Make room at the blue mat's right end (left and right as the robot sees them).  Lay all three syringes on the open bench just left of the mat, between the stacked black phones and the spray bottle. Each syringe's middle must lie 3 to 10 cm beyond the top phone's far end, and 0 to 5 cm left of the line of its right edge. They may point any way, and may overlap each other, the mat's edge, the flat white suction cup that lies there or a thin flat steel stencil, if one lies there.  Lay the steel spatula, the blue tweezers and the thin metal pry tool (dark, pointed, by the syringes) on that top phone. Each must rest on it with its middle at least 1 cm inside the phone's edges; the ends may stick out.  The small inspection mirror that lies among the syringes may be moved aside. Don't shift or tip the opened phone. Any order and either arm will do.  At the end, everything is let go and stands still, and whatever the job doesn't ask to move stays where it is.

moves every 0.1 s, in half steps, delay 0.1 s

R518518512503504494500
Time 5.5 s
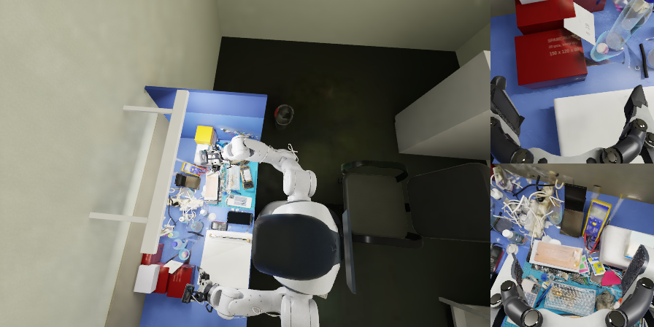C573 R445757326421560487482498598121e559767338 L434780186419557514520504598121e555778162

R536536526509508489500
R547544532510510485500e559472531
R546546530510510485500e562462540
R547546534514508484500
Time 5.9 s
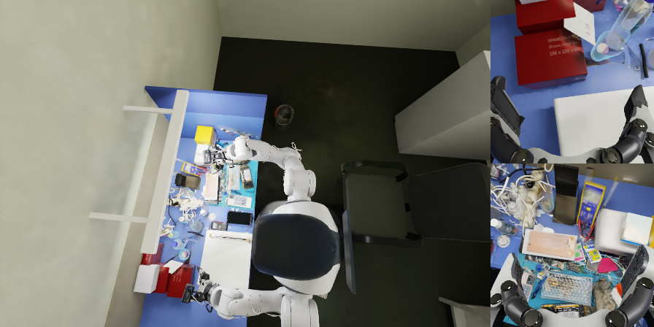C573 R452764332426567495488494599121e566765340 L434780186419557514520504598121e555778162

R549546532512508482500
R548546530512510482500e550464524
R546544530512510484500e552456529
R548546530512508484500
